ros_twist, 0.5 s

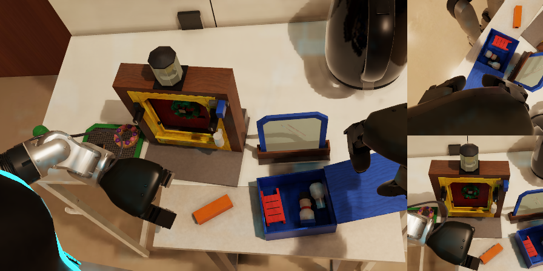R 252 -266 188, -25 25 -93, 74 67 -2, 26, tips -30 66 127, -26 99 122, -56 44 54. L 204 56 60, 12 -15 -98, -49 -87 7, 36, tips 8 63 132, 4 105 135, 43 41 59. Camera 22 -196 708, 44 27 -86, 21 -96 -20

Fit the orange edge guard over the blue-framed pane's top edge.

right_twist: {linear: {x: 0.000, y: -0.001, z: 0.000}, angular: {x: 0.00, y: 0.01, z: 0.00}}
right_gripper: {position: 0.033}
right_thumb: {thumb_x: 0.000, thumb_y: 0.000, thumb_z: 0.000}
right_index: {index_x: 0.000, index_y: 0.000, index_z: 0.000}
right_middle: {middle_x: 0.000, middle_y: 0.000, middle_z: 0.000}
left_twist: {linear: {x: -0.002, y: -0.034, z: -0.018}, angular: {x: 0.02, y: -0.11, z: -0.27}}
left_gripper: {position: 0.043}
left_thumb: {thumb_x: 0.000, thumb_y: 0.000, thumb_z: 0.000}
left_index: {index_x: 0.000, index_y: 0.000, index_z: 0.000}
left_middle: {middle_x: 0.000, middle_y: 0.000, middle_z: 0.000}
